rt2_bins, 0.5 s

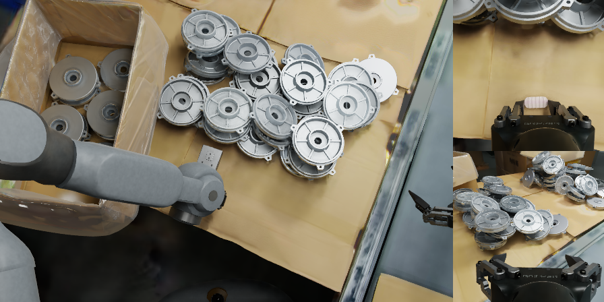R 301 -467 168, 77 30 -57, 37 -93 0, 102. L 353 -15 11, 16 -7 -99, -44 -90 -1, 43. Camera 132 -30 1140, 27 -3 -96, -12 -99 0

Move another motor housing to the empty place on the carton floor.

0 128 128 128 128 128 128 0 128 128 128 126 129 128 114
